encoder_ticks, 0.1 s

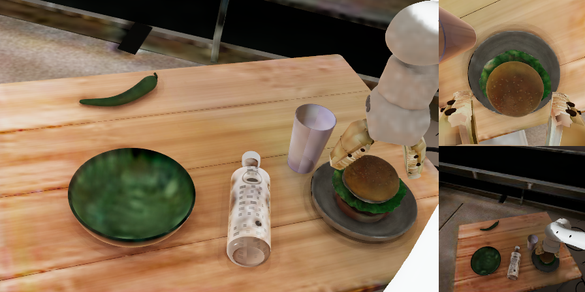R joints -26 44 46 92 -34 58 46, 472 -243 87, 0 0 -100, -23 -97 0, 111. Camera -110 220 704, 71 -24 -67, -20 -97 13
1756,2554,2576,3098,1665,2711,2572,111

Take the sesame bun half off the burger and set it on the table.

1756,2559,2573,3098,1662,2708,2576,110
